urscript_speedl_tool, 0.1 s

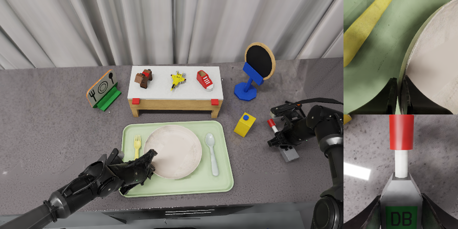R 374 668 309, 0 98 20, 95 -7 31, 38. L -70 666 208, 41 84 37, 59 -55 59, 4. Camera 722, -1 85 53, 100 1 0

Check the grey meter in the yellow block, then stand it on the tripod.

speedl(in_tool([0.000, 0.000, 0.000, 0.00, 0.00, 0.00]), a=5) # right
rq_move(255) # right
speedl(in_tool([-0.001, -0.006, -0.001, 0.01, 0.01, -0.03]), a=5) # left
rq_move(255) # left
